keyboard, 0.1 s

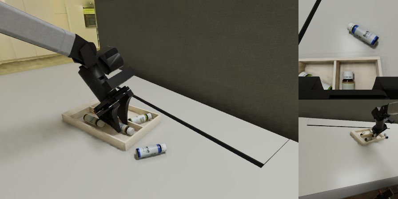R -90 329 508, 58 77 -26, -56 14 -81, 30. Camera 349, -1 43 90, 100 1 0

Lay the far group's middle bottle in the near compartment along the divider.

> d1 r9 w2 l1 x1
